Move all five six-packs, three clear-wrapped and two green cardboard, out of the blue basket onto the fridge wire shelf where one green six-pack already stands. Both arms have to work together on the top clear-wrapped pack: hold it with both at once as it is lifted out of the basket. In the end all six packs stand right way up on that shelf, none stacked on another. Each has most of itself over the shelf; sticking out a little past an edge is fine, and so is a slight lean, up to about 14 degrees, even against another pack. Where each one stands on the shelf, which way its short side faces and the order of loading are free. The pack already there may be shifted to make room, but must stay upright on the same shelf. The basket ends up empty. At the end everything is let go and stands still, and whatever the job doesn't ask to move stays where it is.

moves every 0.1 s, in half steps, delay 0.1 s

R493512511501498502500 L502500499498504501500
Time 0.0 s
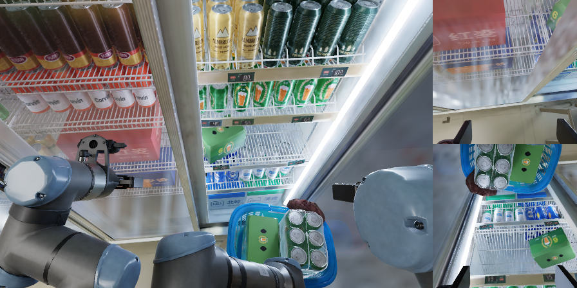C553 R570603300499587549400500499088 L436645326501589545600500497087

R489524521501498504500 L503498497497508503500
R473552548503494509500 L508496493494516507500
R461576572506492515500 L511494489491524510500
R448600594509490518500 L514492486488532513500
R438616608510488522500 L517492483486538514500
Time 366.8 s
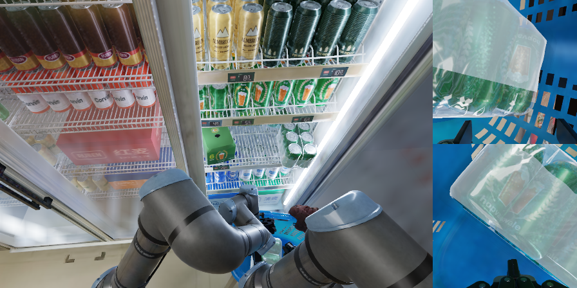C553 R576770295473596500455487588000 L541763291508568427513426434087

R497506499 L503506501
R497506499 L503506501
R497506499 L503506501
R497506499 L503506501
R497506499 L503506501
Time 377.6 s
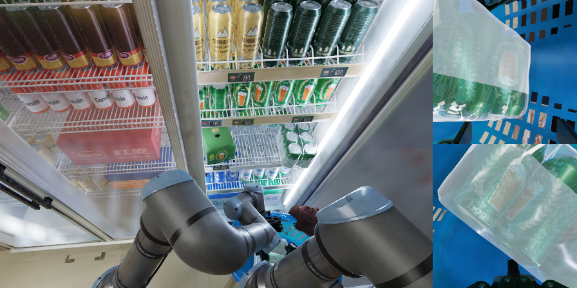C553 R580772295475597501457488589000 L548758291512565425509424436087

R501508508 L519482506502498493500
R502508510 L520482508502498493500
R502508510 L520482508502498493500
R499506509 L517486506502498495500
R499506509 L515486507502498495500
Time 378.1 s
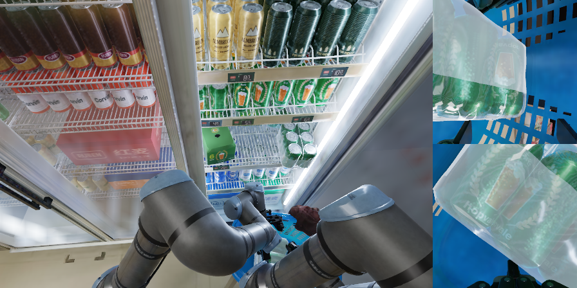C553 R581773296475597501457488589000 L550757291514565425508424435087

R496506508 L514488508502498495500
R496506508 L514490508
R496506508 L512490508
R495506508 L512490508502498495500
R495506508499498503500 L512490508
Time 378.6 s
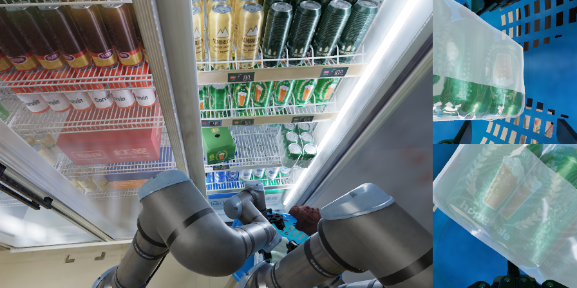C553 R582774298475597501457488589000 L551755292515566426507425435087

R494504507 L511492507
R494504507 L511492507
R494504507 L508494505
R492504507 L509494507503498497500
R491504505 L509494507
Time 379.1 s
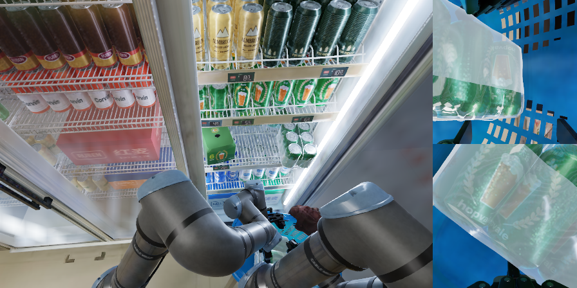C553 R582775299475597500456488589000 L552755293516566426507425434087

R491504505 L509494507
R489502506 L507494506502500495500
R489502506 L504496505
R488502507 L504496505
R486502509 L502496506502498495500
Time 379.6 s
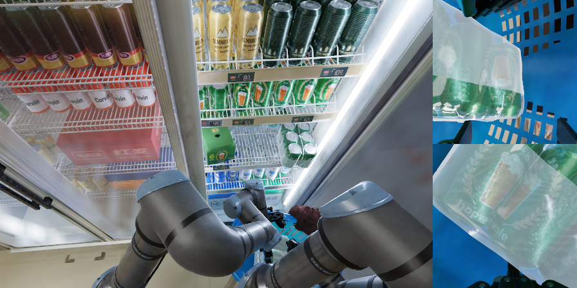C553 R582775300475597500456488589000 L553754294517566427506426433087

R489502506 L500500504
R496500506 L500500504
R497500503 L500502504
R497500503
L501504502
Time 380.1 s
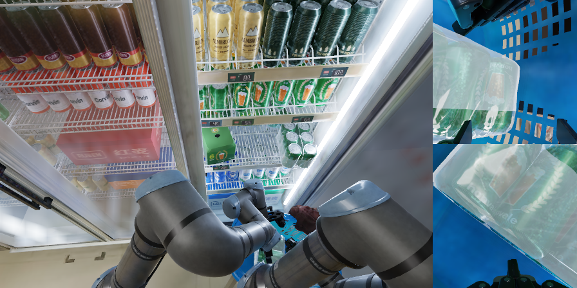C553 R581775300473596500456488589000 L553754294519567428505426433087

L501504502
R498498501 L503504501
L501504502
L500506500
L500506500
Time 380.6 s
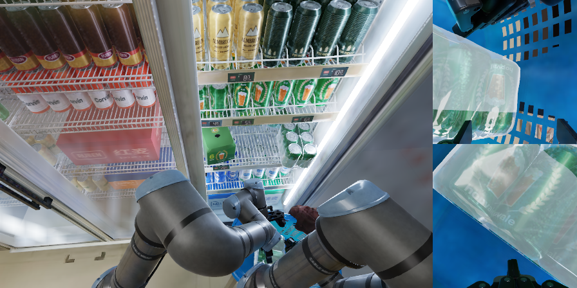C553 R580775301473596500456488589000 L554754295519567428505426433087

R500498500 L502506499
L502506499
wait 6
R500496500 L496496501
R502490499 L490492502
R506476500503498501500 L482482503
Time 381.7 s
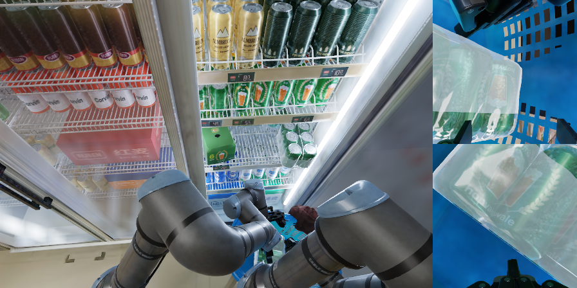C553 R580775301473596500456488589000 L554755295519567428505426433087

R509464501 L472474504
R509448507507496502500 L464464507500496500500
R507434514512496504500 L461460510500494500500
R500424523517494506500 L462454512497486499500
R495418532522494507500 L463448516495478498500
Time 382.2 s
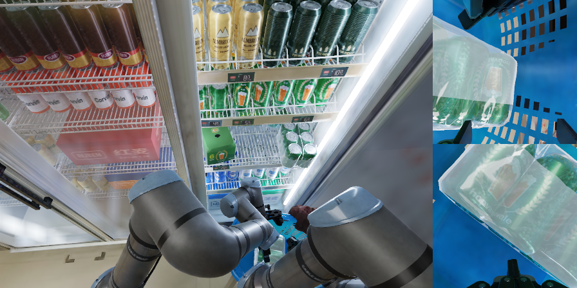C553 R581769301472596502455485588000 L550751295520567428506426433087

R485432535524492508500 L467452514495476498500
R479448536524492508500 L473456514495478498500
R473462538522492509500 L477462513495480498500
R470474535520494508500 L481466511495482498500
R476482526515496507500 L485474510497486499500
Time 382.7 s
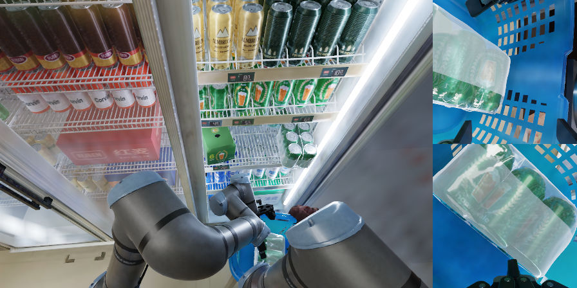C553 R578760306468594512452473584000 L546745297528565429512424436087

R474488527515496505500 L488480507497488499500
R472492528515494505500 L489484506499492498500
R468494529515494507500 L491486505499492498500
R465496532517494506500 L493488505499494498500
R465496532518494508500 L493488505499494498500
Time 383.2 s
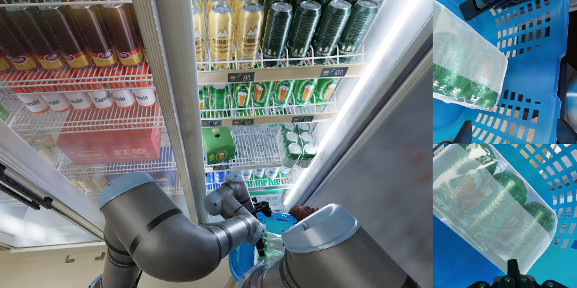C553 R574758311465592519451465580000 L544742298533563430515423438087

R463496533518494508500 L495490504
R463498533518494508500 L494494502
R463498533518494508500 L496496501
R463498533518494508500 L496496501
R467498532517494506500
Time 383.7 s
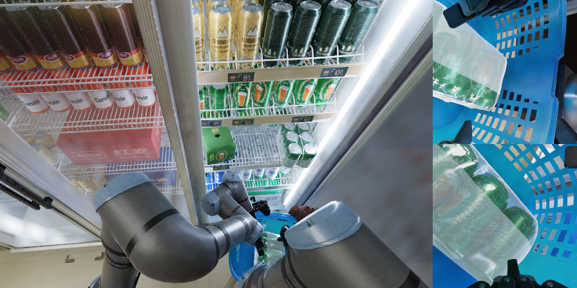C553 R569757315460588526451455575000 L544741298534563430516423438087

R469500531517494506500
R472502528515494505500
R474504527515494505500
R476506526515494505500
R479506523513494506500
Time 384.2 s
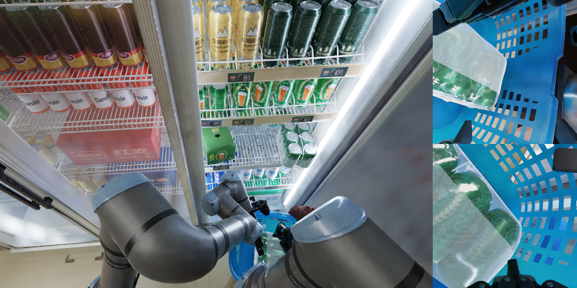C553 R564757320456584532450448569000 L543741299535563431516423438087

R482504520512494504500
R485504516510494505500
R487504516510494503500
R487504516510496503500
R488506515508496504500
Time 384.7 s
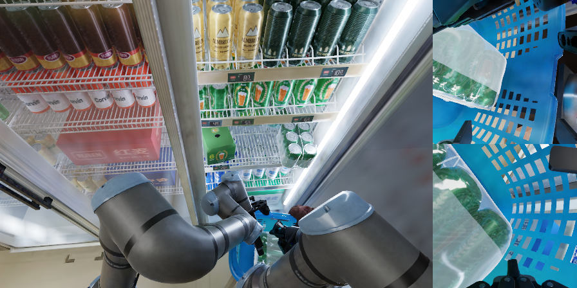C553 R561758323453581536449442564000 L543741299535563431516423438087

R488506515507496502500
R490504512507496502500
R492504512507498502500
R493504511507498502500
R493504509505498502500
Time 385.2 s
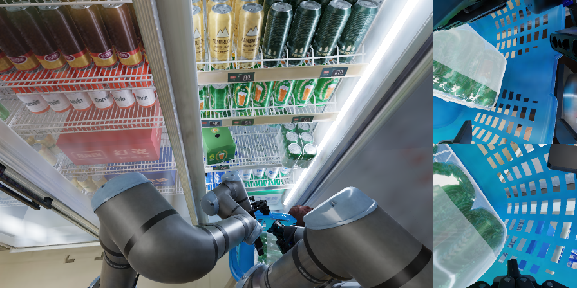C553 R560759325452579538449439561000 L543741299535563431516423438087

R493504509
R494502507505498502500
R496502506
R498502507
R498502505
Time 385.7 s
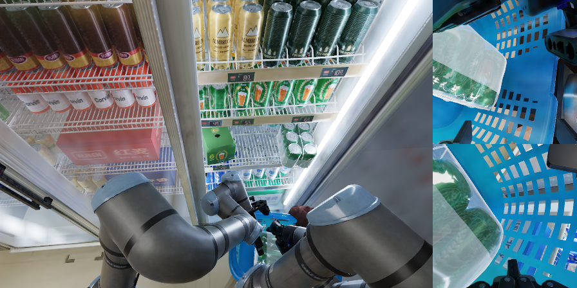C553 R559759326450577539449437559000 L543741299535563430516423438087

R496502506503498501500
R496502506
R495502508504498500500
R496502508
R496502508504498500500
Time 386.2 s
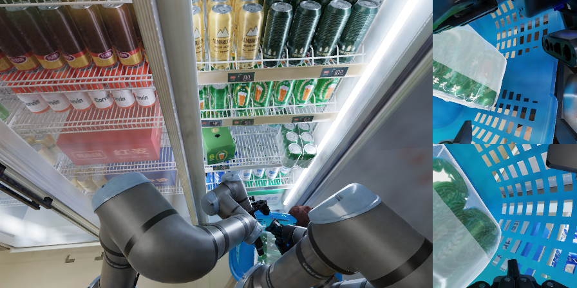C553 R558759327450577540449436558000 L543741299535563430516423438087

R496502508
R496502506
R498502505
hold
hold
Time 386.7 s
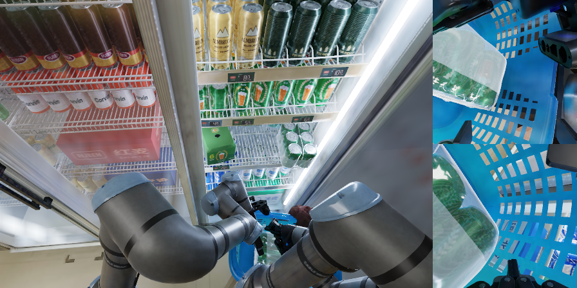C553 R557759327449576541449435557000 L543741299535563430516423438087

hold
R501500504
R500500506
R501500508
R500500506
R500500506
R498500507
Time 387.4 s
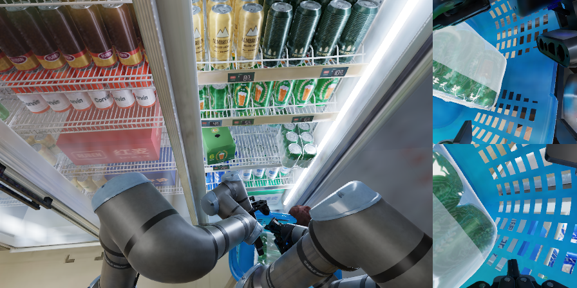C553 R557760328449576541449435556000 L543741299535563430516423438087

R498500507
R498500507
R500500504
R500500504
R500500506
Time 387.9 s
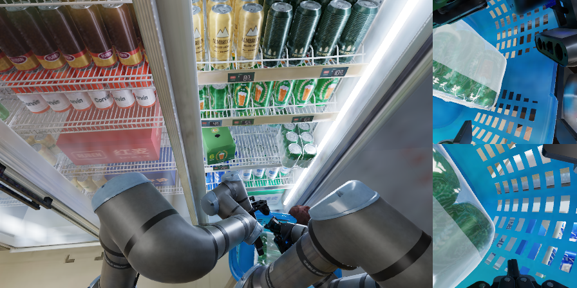C553 R557760329449576541449435556000 L543741299535563430516423438087

R498500507
R498500507
R498500507
R498500507
R498500505
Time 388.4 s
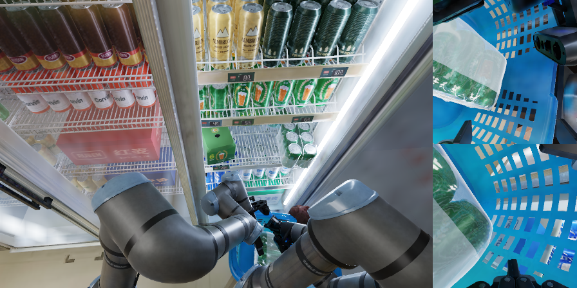C553 R557760330449576541449435556000 L543741299535563430516423438087

R500500506
R500500500
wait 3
R499500503
R498500507
R496500512
R496500518
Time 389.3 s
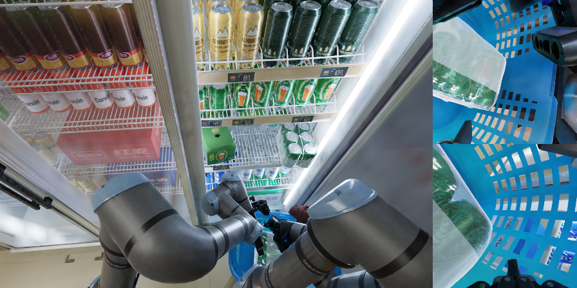C553 R557760331449576541449435557000 L543741299535563430516423438087

R497500516
R496500518
R496498518
R496498518
R497498516
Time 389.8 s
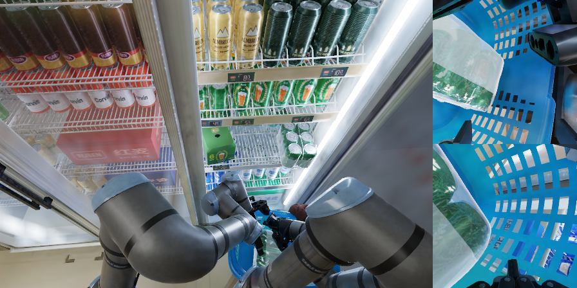C553 R556760333449576541449435557000 L543741299535563430516423438087

R497500516
R497500516
R497500516
R497500514
R499500513
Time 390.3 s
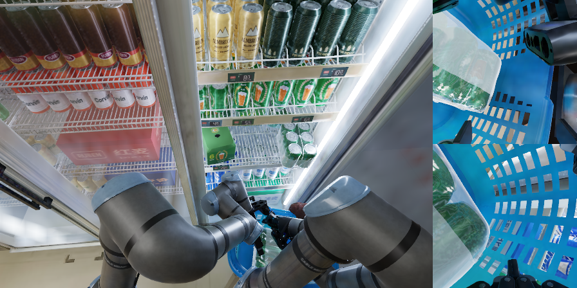C553 R555760336449576541449435557000 L543741299535563430516423438087

R498498511
R499498509
R499498509
R499500509
R499500509
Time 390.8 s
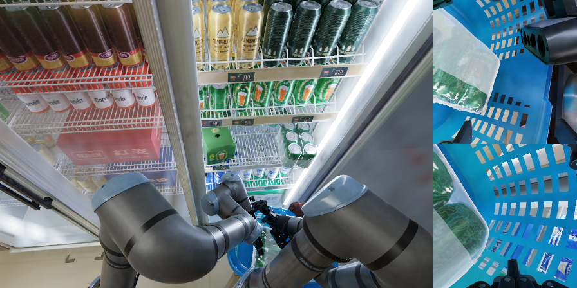C553 R555760337449576541449435557000 L543741299535563430516423438087

R500500511
R500500511
R499498509
R499498509
R499498509
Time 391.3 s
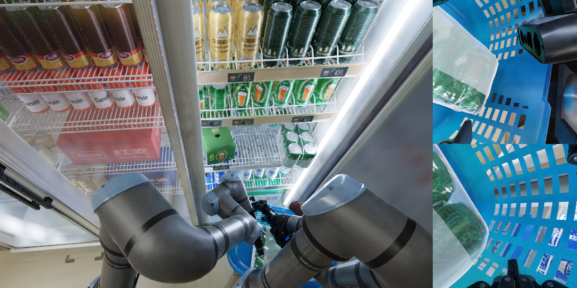C553 R555760338449576541449435557000 L543741299535563430516423438087

R499500509
R499500509
R498500507
R500500504
hold
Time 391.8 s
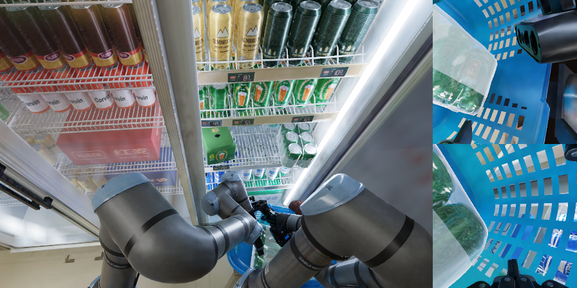C553 R554760339449576541449435557000 L543741299535563430516423438087

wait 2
R501498497
R502496495
R506494483498502501500
R511492472496506501500
R512494474496506500500
R517494470490512502500
R520494469485516501500
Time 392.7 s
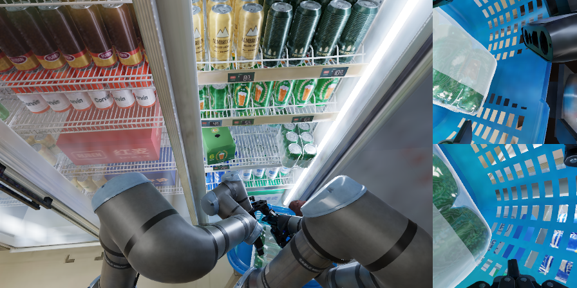C553 R555759337450576541450436558000 L543741299535563430516423438087

R525494465482520503500
R521494471484518502500
R525494469482520503500
R527494469482522503500
R528494466480526503500
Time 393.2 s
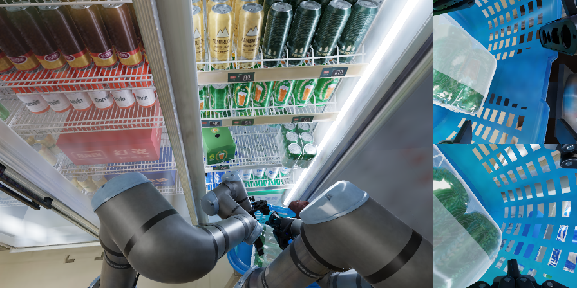C553 R559758333453579539456440567000 L543741299535563430516423438087

R525496469482522503500
R526496467480524503500
R528494466480524503500
R529494464477526502500
R527494469482524503500
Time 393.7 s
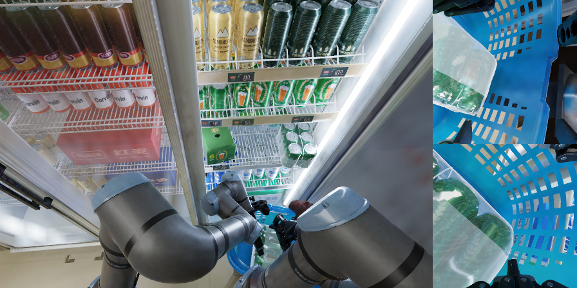C553 R563757328456582537466447578000 L543741299535563430516423438087

R526496467480524503500 L500502500501500502500
R525496465480526503500 L498506501501502504500
R528498462480526503500 L496508501502502506500
R523498466482524503500 L496508501502504506500
R525500463482524503500 L495512504503504509500
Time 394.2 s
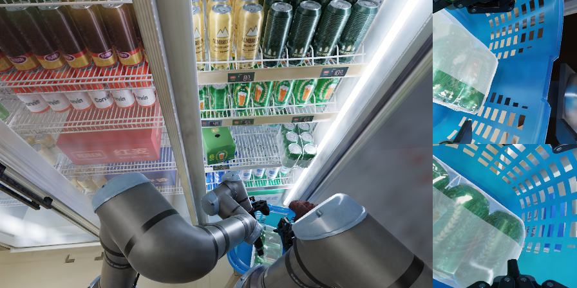C553 R567757323459585534477455586000 L543741299534564431517423438087

R523502464482524503500 L493516505504506511500
R523504459480526503500 L491520503505508513500
R522506462482524504500 L489520504505508513500
R523506459482526504500 L489522504506508515500
R523508457482526504500 L487522505506510515500
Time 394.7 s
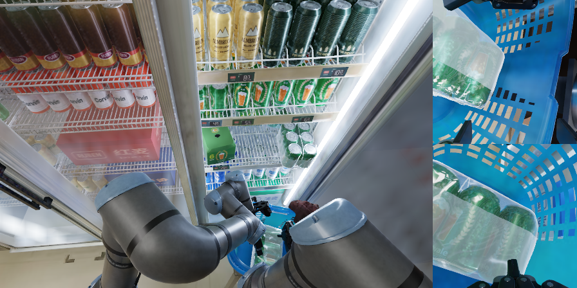C553 R571757318462587530489463592000 L542743299528567431519426436087

R522508456481526505500 L488524507506510517500
R521508458482526504500 L488522507506510515500
R521508458480526503500 L488524507506510515500
R523508457480526503500 L488524507506510515500
R522508456480526503500 L487524505508510516500
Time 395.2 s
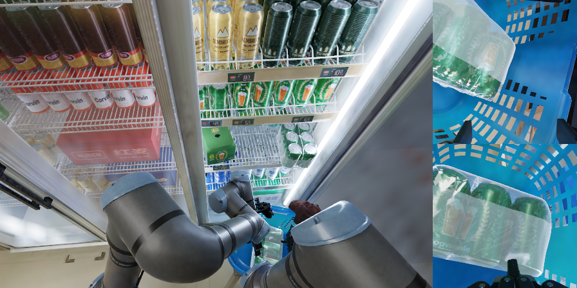C553 R574758312464589527503472596000 L540746300519571432522430432087

R521508458482524504500 L487522505507508514500
R521512458482524504500 L487526505508510516500
R519518459482524504500 L486528507507510519500
R516520462484522504500 L486528507507510519500
R510528471489518504500 L489530506506508515500
